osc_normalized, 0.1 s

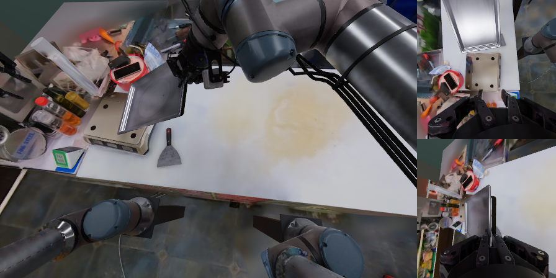R 410 132 394, 3 51 -86, 9 -86 -50, 9. L 329 605 430, 19 -2 -98, -98 8 -20, 51. Camera 78 -10 752, 39 11 -91, 12 -99 -7

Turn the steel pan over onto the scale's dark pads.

[0.000, 0.000, 0.000, -0.001, 0.006, -0.008, 0.99, 0.000, 0.000, 0.000, 0.000, 0.000, 0.000, -0.15]
